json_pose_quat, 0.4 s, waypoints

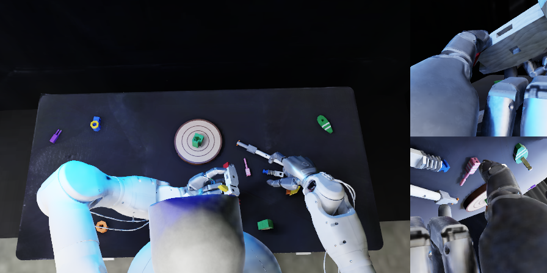R 391 -225 60, 8 49 -87, -99 16 0, 58, tips -54 -61 203, -52 -131 203, -26 -75 100, -5 -78 94, 13 -85 83. L 358 -73 168, 29 -73 62, -22 -68 -70, 33, tips -44 77 196, -46 121 198, -25 76 99, -4 79 94, 15 84 84. Camera 67 -8 1231, 36 0 -93, -1 -100 -1
{"right": {"position": [0.391, -0.225, 0.060], "rotation": [0.198, -0.625, 0.737, 0.167], "gripper": 0.058, "thumb": [-0.054, -0.061, 0.203], "index": [-0.052, -0.131, 0.203], "middle": [-0.026, -0.075, 0.100], "ring": [-0.005, -0.078, 0.094], "little": [0.013, -0.085, 0.083]}, "left": {"position": [0.358, -0.073, 0.168], "rotation": [0.044, 0.178, -0.395, 0.900], "gripper": 0.033, "thumb": [-0.044, 0.077, 0.196], "index": [-0.046, 0.121, 0.198], "middle": [-0.025, 0.076, 0.099], "ring": [-0.004, 0.079, 0.094], "little": [0.015, 0.084, 0.084]}}

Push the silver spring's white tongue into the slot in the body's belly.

{"right": {"position": [0.392, -0.226, 0.054], "rotation": [0.199, -0.625, 0.736, 0.167], "gripper": 0.060, "thumb": [-0.053, -0.061, 0.203], "index": [-0.052, -0.130, 0.203]}, "left": {"position": [0.356, -0.078, 0.170], "rotation": [0.042, 0.176, -0.382, 0.907], "gripper": 0.000, "thumb": [-0.044, 0.076, 0.196], "index": [-0.045, 0.120, 0.198]}}
